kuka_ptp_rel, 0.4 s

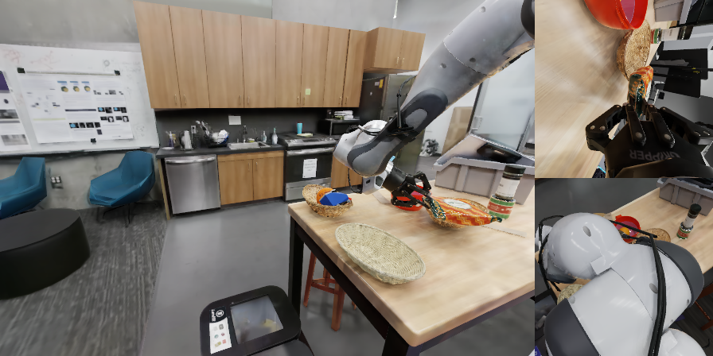R joints -17 13 10 -121 -46 89 -124, 387 -233 114, -59 -63 -51, -34 -38 86, 23. Camera 63 500 414, 85 -42 -33, -45 -89 -1

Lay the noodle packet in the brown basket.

PTP_REL {A1 -4.71, A2 -9.63, A3 -4.34, A4 -13.30, A5 -18.96, A6 22.64, A7 -8.29}
GRIP(0.0)
